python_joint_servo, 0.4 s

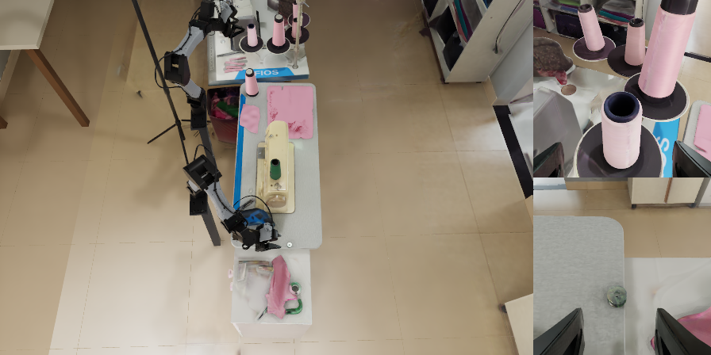R joints -54 106 45 23 -41 -28, 338 -505 68, 88 -9 -46, -10 -100 2, 46. L joints 66 67 63 -27 40 20, 238 498 303, 86 34 -39, 37 -93 2, 68. Camera 262 -1008 1647, 3 45 -89, 100 -8 -1
right.servo_j([-0.939, 1.846, 0.784, 0.402, -0.719, -0.488])
right.gripper.move(0.046)
left.servo_j([1.153, 1.177, 1.105, -0.466, 0.700, 0.345])
left.gripper.move(0.068)

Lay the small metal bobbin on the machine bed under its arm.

right.servo_j([-0.917, 1.905, 0.814, 0.442, -0.717, -0.448])
